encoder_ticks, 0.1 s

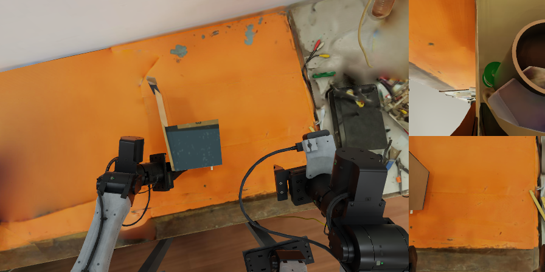R joints -13 77 98 -83 -6 -10, 277 -275 312, 47 0 -88, -2 -100 -1, 98. L joints -19 109 76 -42 44 -107, 333 -9 100, -6 -71 -70, 99 -13 5, 3. Camera 307 -84 890, 13 -1 -99, -23 -97 -2
1900,2922,3161,1101,1976,1929,98,1831,3291,2911,1569,2548,835,3

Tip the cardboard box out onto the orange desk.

1900,2922,3161,1101,1976,1929,98,1832,3350,2917,1629,2757,869,0
